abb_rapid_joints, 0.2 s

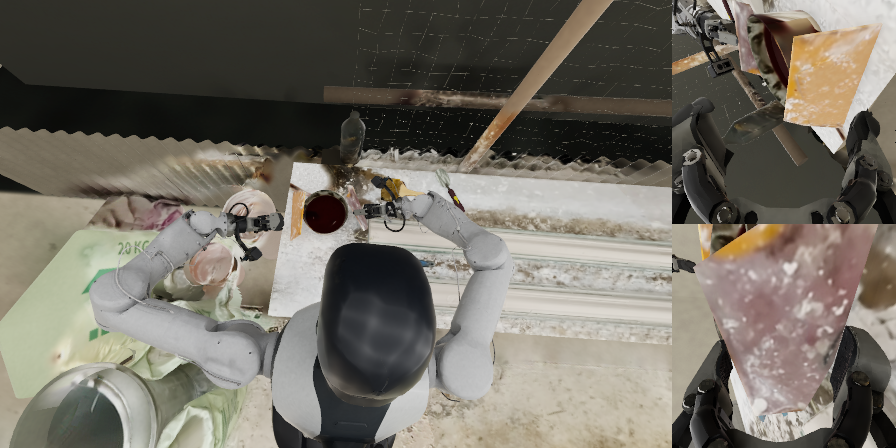R joints -175 65 136 -61 65 -37 36, 487 -29 65, 2 89 -46, 39 -43 -81, 86. L joints -27 -16 54 -95 121 27 42, 389 259 140, 22 -84 -50, 5 52 -85, 101. Camera 64 43 1172, 32 1 -95, 7 -100 1
T_ROB_R: MoveAbsJ [-174.5,64.7,136.2,-61.3,65.2,-37.2,36.1], vmax, fine, tool0;
T_ROB_R: g_MoveTo 85.8;
T_ROB_L: MoveAbsJ [-27.1,-15.7,53.8,-95.1,120.7,26.8,42.1], vmax, fine, tool0;
T_ROB_L: g_MoveTo 101.4;

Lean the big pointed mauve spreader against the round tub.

T_ROB_R: MoveAbsJ [-173.8,68.3,130.8,-59.0,69.6,-40.1,34.6], vmax, fine, tool0;
T_ROB_R: g_MoveTo 70.3;
T_ROB_L: g_MoveTo 102.2;
